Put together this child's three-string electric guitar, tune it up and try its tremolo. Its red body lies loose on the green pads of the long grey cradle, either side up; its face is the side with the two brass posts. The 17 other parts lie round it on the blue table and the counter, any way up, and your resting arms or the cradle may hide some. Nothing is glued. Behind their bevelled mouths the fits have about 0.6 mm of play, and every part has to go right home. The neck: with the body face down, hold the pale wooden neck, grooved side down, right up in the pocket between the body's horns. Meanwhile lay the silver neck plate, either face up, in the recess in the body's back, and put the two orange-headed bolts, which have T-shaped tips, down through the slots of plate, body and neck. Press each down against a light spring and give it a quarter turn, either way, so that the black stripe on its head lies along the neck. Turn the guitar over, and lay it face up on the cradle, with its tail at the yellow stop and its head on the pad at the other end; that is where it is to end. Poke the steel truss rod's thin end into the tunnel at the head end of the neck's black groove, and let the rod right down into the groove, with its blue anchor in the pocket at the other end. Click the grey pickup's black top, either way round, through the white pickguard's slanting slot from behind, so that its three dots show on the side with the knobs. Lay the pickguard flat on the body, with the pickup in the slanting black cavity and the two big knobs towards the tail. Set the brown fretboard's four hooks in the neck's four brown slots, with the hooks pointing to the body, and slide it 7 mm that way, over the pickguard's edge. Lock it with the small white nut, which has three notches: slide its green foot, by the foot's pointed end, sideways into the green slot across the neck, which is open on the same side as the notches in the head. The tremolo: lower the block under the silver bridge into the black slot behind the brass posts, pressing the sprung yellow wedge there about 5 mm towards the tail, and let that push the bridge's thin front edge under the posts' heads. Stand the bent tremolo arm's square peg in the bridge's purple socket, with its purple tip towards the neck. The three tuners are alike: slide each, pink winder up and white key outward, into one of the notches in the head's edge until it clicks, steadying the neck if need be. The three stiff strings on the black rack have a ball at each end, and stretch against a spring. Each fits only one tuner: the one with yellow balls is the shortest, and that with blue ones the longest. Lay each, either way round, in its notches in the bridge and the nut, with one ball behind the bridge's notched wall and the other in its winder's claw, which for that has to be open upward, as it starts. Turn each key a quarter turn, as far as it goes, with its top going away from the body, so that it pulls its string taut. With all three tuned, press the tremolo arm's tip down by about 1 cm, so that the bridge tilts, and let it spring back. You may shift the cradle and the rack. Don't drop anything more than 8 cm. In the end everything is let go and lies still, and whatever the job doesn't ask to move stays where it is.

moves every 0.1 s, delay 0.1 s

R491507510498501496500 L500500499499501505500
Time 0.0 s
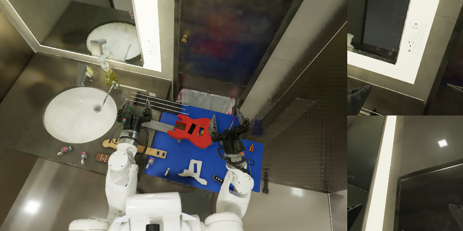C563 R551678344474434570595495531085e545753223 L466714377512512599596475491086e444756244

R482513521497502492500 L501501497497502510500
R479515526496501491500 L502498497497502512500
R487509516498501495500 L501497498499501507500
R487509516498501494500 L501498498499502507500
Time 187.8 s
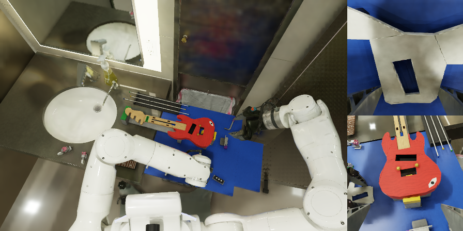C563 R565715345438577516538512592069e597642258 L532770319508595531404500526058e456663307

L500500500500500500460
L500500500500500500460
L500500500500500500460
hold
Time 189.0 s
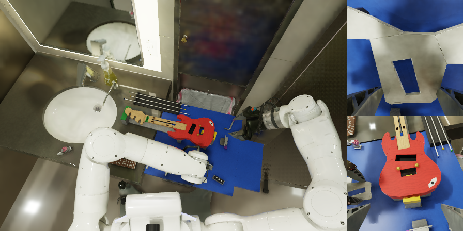C563 R565715345438577516538512592069e597642258 L532761320515594531405505531057e447659306

L493481511501513486490
L493484508502513486490
L492485508502512486490
L493485508502512486490
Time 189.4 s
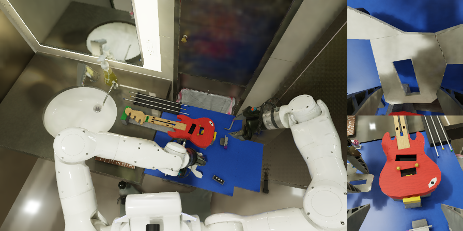C563 R565715345438577516538512592069e597642258 L530753325540587528415523548057e426659305

L493486509503511486490
L493486508503511486490
L492486507504511486490
L491485508504510486490
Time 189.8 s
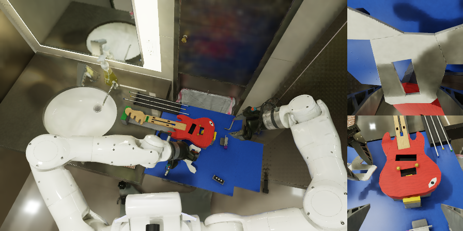C563 R565715345438577516538512592069e597642258 L528745330562574525432536563057e407663299

L490484507503510485490
L490483509503510485490e469521483
R487501492500501507500 L488484510503509486490
R474501484499501513500 L489483510503508486490
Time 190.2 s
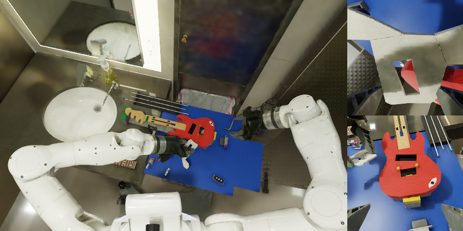C563 R564715344437576516538512592069e597642257 L525738333580557517452545575057e394670292

R476502484498500511500e507507489 L492488508502505491490
R476500485499499511500 L490488508502505491490
R472500482499500514500 L488482507503507487490
R477501485498500511500 L488488509502504490490
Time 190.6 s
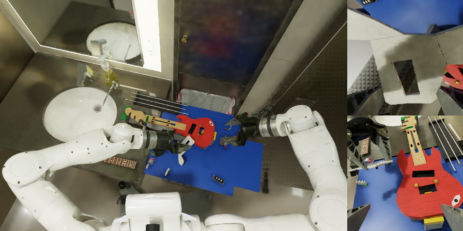C563 R555716338425564515536520591069e601646253 L521731335590542510469548582057e389675288

R475500487498499512500 L487487507501505490490
R469500487499499515500 L485479506502508486490
R477502489499500511500 L487487509502505491490
R476500493498500511500 L486486509502504490490
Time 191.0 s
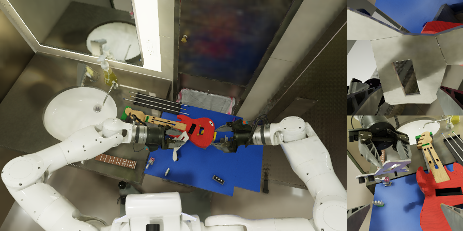C563 R544716333414550514531529590069e605652250 L516724337596526502485550585057e387679286

R469499495498499515500 L484477506502507485490
R463502497497498518500 L479476509502507483490
R463501502498499518500e514545509 L479476510503506483490
R467501505498499516500e510543511 L488487508502503490490
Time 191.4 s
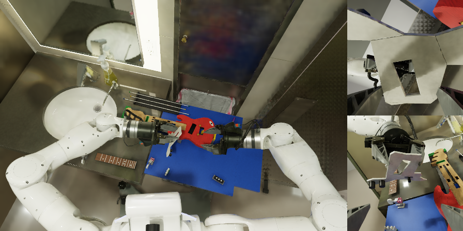C563 R532716332406531512523537590069e608661252 L509714338600505492505548588057e387682287

R473502505498499514500 L496498505
R479502506498499511500
R488504503498499505500
R490503502498499504500
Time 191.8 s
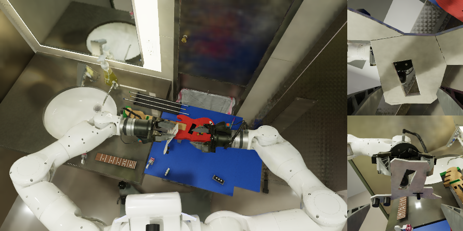C563 R522716334401513511515543589069e609670259 L507713340600500491508546588057e388684288

R490501503499499506500
R489502502499499505500
R492502501499500504500
R493500501499500504500
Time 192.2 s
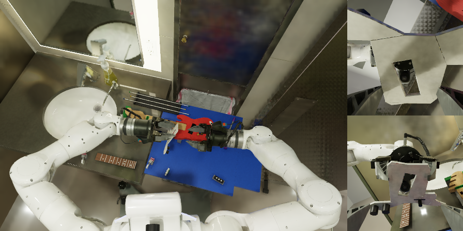C563 R518716335401507510512545588069e607669265 L507713340600499491509546588057e388684288

R493500501499499503500
R494500501500499503500
R494500501500499503500
R494501501499499503500
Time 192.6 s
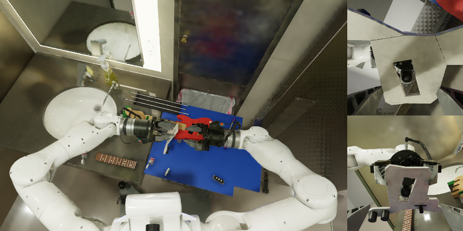C563 R515717336400502510509546588069e606669268 L507712340600499491509546588057e388684288

R497500500
hold
hold
hold
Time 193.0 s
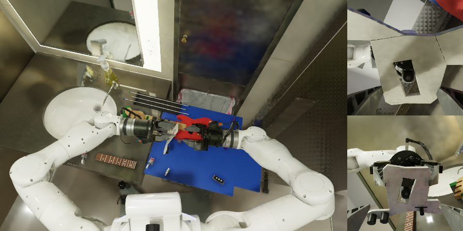C563 R514717336400500509508547588069e605669270 L507712340600499491509546588057e388684288

R492499501
R485500503501500499500
R484500502
R487500501
R489500501
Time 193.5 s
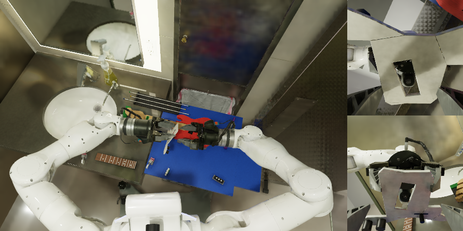C563 R509717337400501509509546588069e604669272 L507712340600499491509546588057e388684288

R491500501
R494500500
R494500500
R493500500
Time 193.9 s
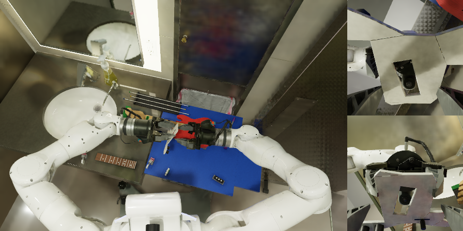C563 R506717338400501509509546588069e603668274 L507712340600499491509546588057e388684288

R493500500
R493500500
R495500500
R498499500
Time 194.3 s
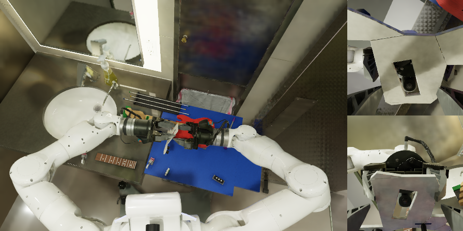C563 R504717338400501509508546588069e603668275 L507712340600499491509546588057e388684288

hold
hold
hold
R499500500500500500460
R499500500500500500460
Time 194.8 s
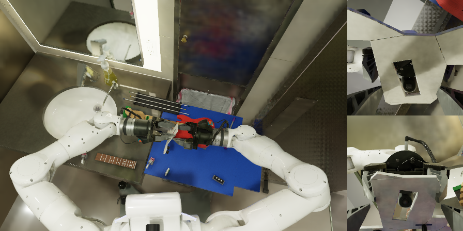C563 R504717338400501509508546588063e602668275 L507712340600499491509546588057e388684288

R499500499500500500460
R499500499500500500460
R499500499500500500460
hold
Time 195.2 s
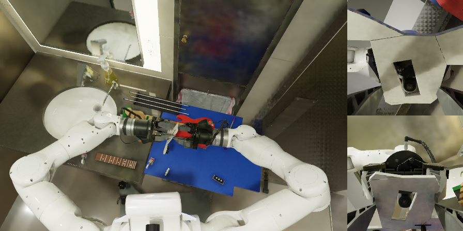C563 R504717338400501509509546588057e602668275 L507712340600499490509546588057e388684288

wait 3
L500500500500500501514
L500500500500500501514
L501500500500500500511
L500500499
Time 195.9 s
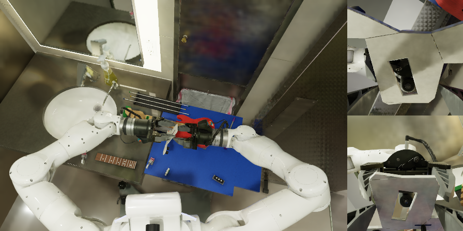C563 R503717338400501509508547588057e602668275 L507712340600500491508546588069e388684288

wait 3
L491500501
L484500502
L483501504
L490501503
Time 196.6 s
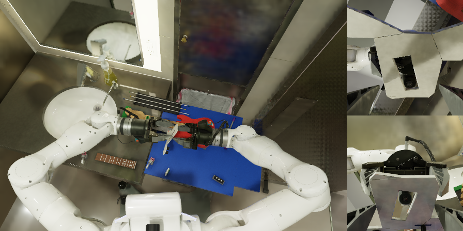C563 R503717338400501509508546588057e602668275 L503712340600499490509546588069e387684287

L492501502
L491501501
L490501502
L491501502
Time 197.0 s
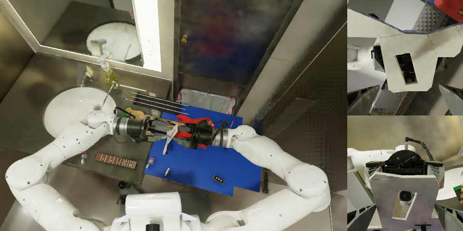C563 R503717338400501509508546588057e602668275 L500712340600499490509546588069e386684286

L492500502
L492501502
L493501502
L495501502
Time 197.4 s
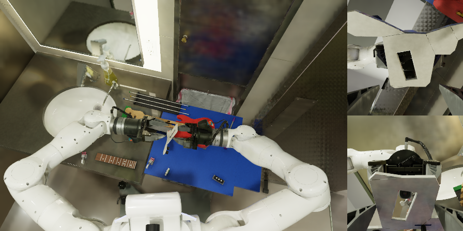C563 R503717338400501509508546588057e602668275 L497712341600499490509546588069e385684285

L498501501
hold
hold
R508507491500499492490 L492511504502502508500
R516514482499499484490 L485522507504504516500
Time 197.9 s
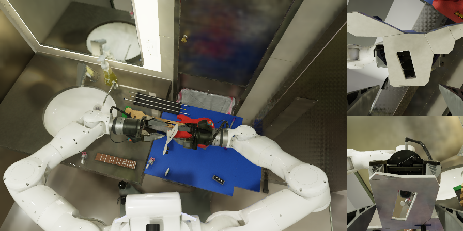C563 R504718337400504509509546588057e603667274 L495713341599501490509546588069e385683285

R518512479499499482490 L482523511505505518494
R516510478500499481490 L481523511505506518494
R516511479500499481490 L480524511505506518492
R516510478500498482490 L479523510505506517495
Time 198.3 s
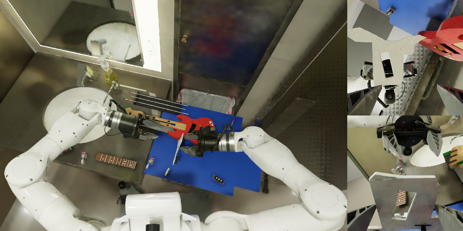C563 R512725329405531507521543588057e607663260 L488723343594528482505543590063e388678288

R517511478500498482490e501489474 L476523506505506517495
R517512478500498481490e496481479 L472523504506506517500
R515511480500497482490 L470521501507506516500
R515512482499497483490 L469519498508506514500
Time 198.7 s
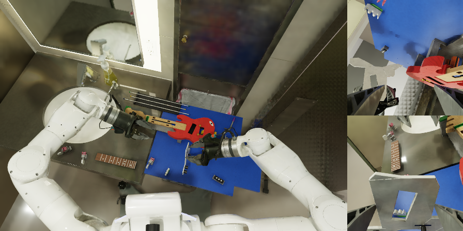C563 R520731320417556505530536588057e607658251 L478734345582552476504536593058e391673291

R511509487499499488490 L478512497506504510500
R510509488499499489490 L478510494505504509500
R512511486498498487490 L472513492506505510500
R511510487498498488490 L473512493506505509500
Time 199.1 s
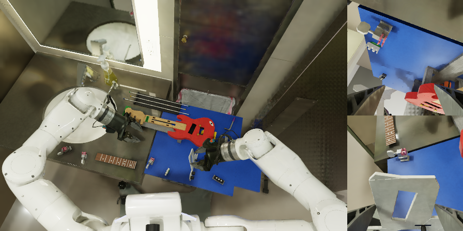C563 R525735315429571502534531589057e603648248 L467740343571567477505528596058e390669288

R510509489499498488490 L473511491506505509495
R511510489499498487490 L471511488507505510495
R511510489499497487490 L470511488508504509500
R511510490499497487490 L471510488507505509500
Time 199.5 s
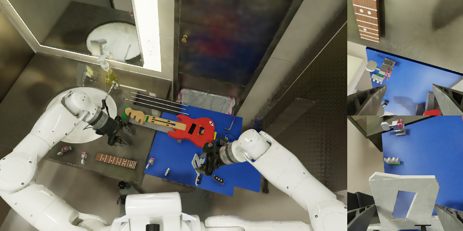C563 R530740311443583500537526589057e599642247 L454745340559578480508520598054e386666282

R511510490498498487490 L469511487507505509500
R511511490498498488490e493492504 L469510487508505509500
R506507493499499493490e497497503 L482506491504503505500
R505507493498499492490 L483505491504503505500e495493487
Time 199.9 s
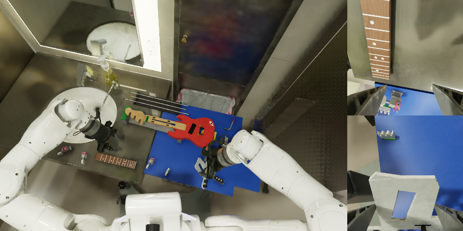C563 R535743308458591498539520590057e595637248 L441749335547587485511511599054e381665274

R509509493498498489490 L473509489506505508500e492494481
R510510491498497488490 L468511487507505509500
R507507493498498492490 L482507491504503505500
R507507494498499492490 L482506491504504505500
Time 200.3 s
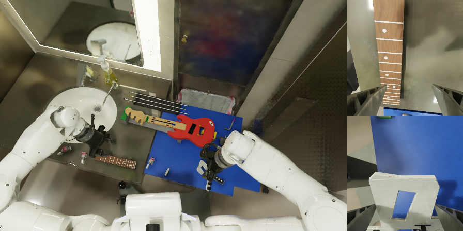C563 R539747306472596495539516591057e591634251 L431753331537592489516505599054e377665267

R510509494498499489490 L473508490506505508500
R510510493497498488490 L469510486506505509500
R505507494498498492490 L483506490503504506500e496500486
R508510494498498489490 L497502496e501493497
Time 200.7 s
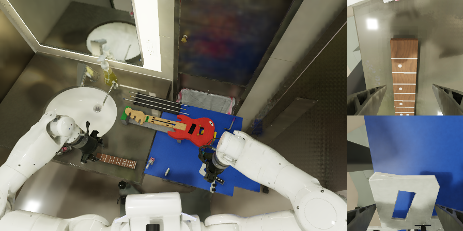C563 R543750305486599493540512591057e586630256 L420756327526596494521500598054e374667259

R515514493497497484490
R517516491495496481490
R516516491495497481490e453485536
R508509494497498489490e459486522
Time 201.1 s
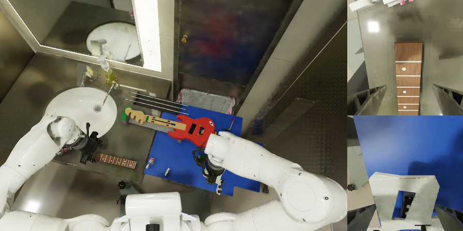C563 R549755303509599490539506592057e578627265 L420756326525597494522501597054e374666259

R509508496497498490490 Le502492500
R511509496497498488490 Le503491500
R510510495497498488490e459497521
R505506496498499494490e463494511
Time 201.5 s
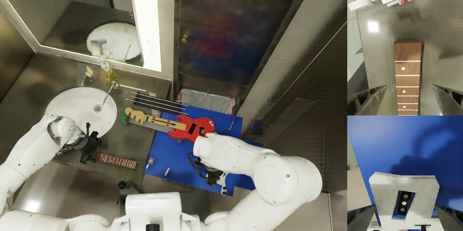C563 R553758301526596487537503593057e563624274 L420756326525597494523500597054e375664259

R506504498499499495490
R507504497498500494490
R506505497498499494490e471501511
R504505497498499494490e468501509 Le503490500
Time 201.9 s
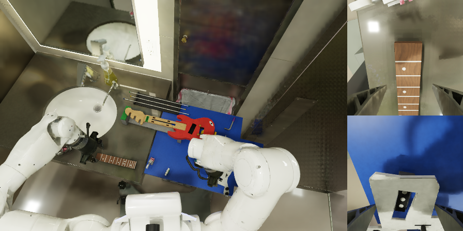C563 R555760301534593486536501593057e552623279 L420756326525597494523501597054e375664259

R506504497498499494490 Le504489500
R505504498498499494490
R504504498499500495490e476503506
R501502498e481501502
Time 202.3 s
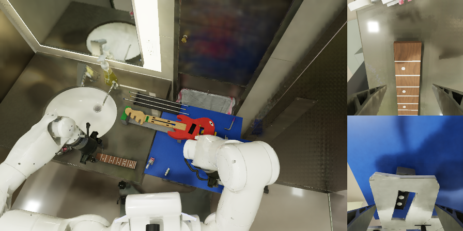C563 R557762300541590485534500594057e543624282 L420756326525597494523500597054e376662260

R502500498
hold
hold
hold
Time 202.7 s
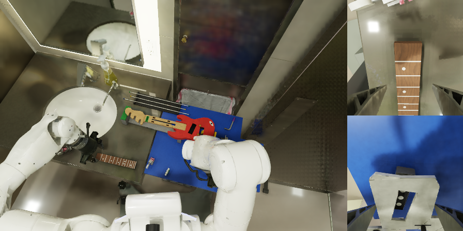C563 R558762300543589485534500594057e539625282 L420756326525597494523500597054e376662260

hold
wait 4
R500503499
R500505499
R500507499500501501490
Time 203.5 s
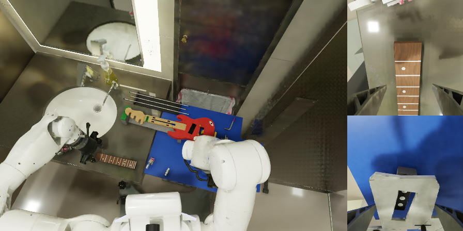C563 R558763300543589484535500594057e539625282 L420756326525597494523500597054e376661260

R500505499
R500502499e490501500
Re490500499
hold
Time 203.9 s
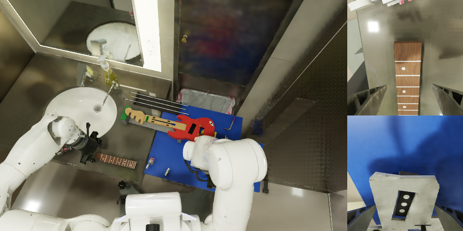C563 R558764299542589484536500593057e538625283 L420756326525597494523500597054e376661260

hold
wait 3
R500503500
R500505500500498500490
R500504501
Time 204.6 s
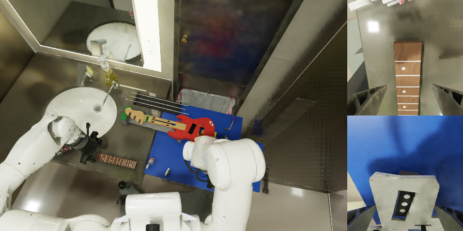C563 R558765299542589484535500594057e537626283 L420756326525597494523500597054e376661260

R499502500
hold
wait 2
R500503501
R500504501
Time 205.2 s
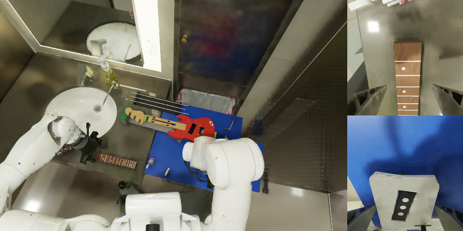C563 R558766299542589485534500594057e536626284 L420756326525597494523500597054e376661260

R500505500
R500505501
R501503501
R501503501
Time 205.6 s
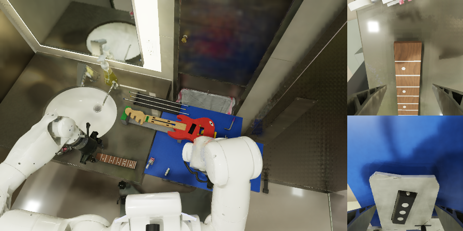C563 R558767299542589484534500594057e536627285 L420756326525597494523500597054e376661260

R500502500
R500502500
R501502501
R501502501
R500502501
R500502501
R500502500
R500502500
R501502501
R501502501
R500502501
R500501500
R500500499500501501490
R500492499
R500484499
R500488500
R500496501
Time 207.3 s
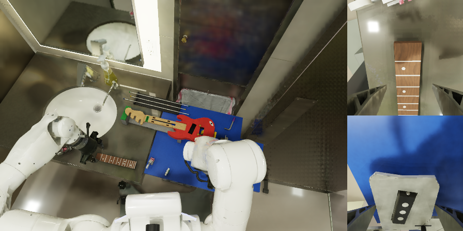C563 R558764299541590484535501594057e537625282 L420756326525597494523500597054e376661260

hold
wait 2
R495491512502492502490
R490482524505485504490
R487478529506482505490
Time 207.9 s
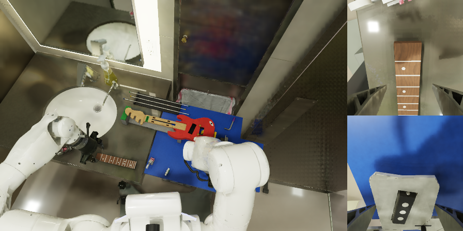C563 R557761302541591489527499596057e538623279 L420756326525597494523500597054e376661260

R488477528505482504490
R488477528506482503490
R488478529506482503490
R488479527506482502490e510493480
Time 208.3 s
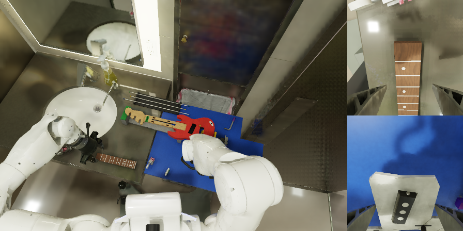C563 R552752314537593507501492600057e540618269 L420756326525597494523500597054e376661260

R488479528506482501490e510494483
R487481527505482500490
R487482527504482500490
R487484526503481499490
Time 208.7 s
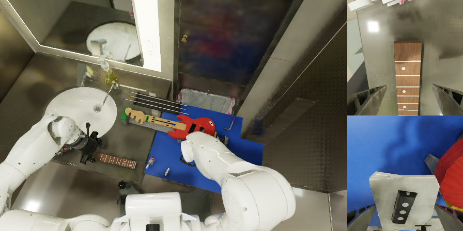C563 R547744325532592523474485596057e543615263 L420756326525597494523500597054e376661260

R487486526503482498490
R487489524502482498490
R487491524502481497490
R488494523501481497490
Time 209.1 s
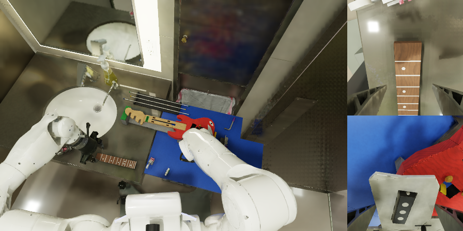C563 R541739335526590534449483584057e543615261 L420756326525597494523500597054e376661260

R487497522500481497490e503503509
R487500520499482496490e503504512
R486502519498482496490
R487504518497482496490
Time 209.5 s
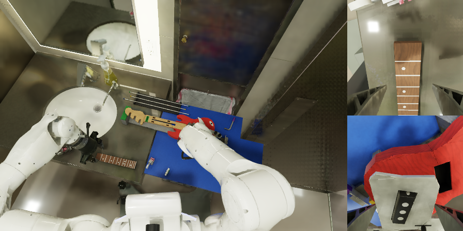C563 R536738344521589540427487567057e543616264 L420756326525597494523500597054e376661260

R487505518498482496490
R493504511499490498490
R494503509499491498490
R493503511499488497490
